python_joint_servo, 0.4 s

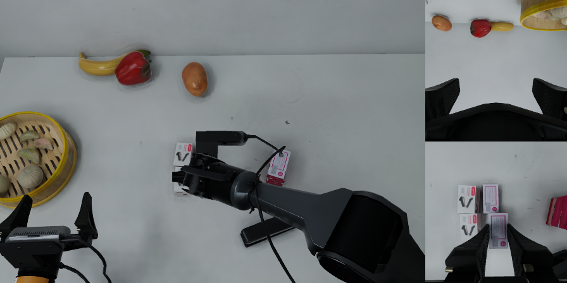R joints 58 120 -82 -24 50 72, 286 41 50, 33 1 -94, 0 -100 -1, 32. L joints 2 -3 0 -3 17 -1, 183 300 196, 98 4 -20, -5 100 -3, 100. Camera 3 2 830, 43 4 -90, 3 -100 -3
right.servo_j([1.014, 2.099, -1.439, -0.417, 0.868, 1.264])
right.gripper.move(0.032)
left.servo_j([0.042, -0.050, -0.009, -0.056, 0.292, -0.022])
left.gripper.move(0.100)

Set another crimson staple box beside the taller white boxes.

right.servo_j([1.047, 2.163, -1.483, -0.437, 0.861, 1.305])
right.gripper.move(0.030)
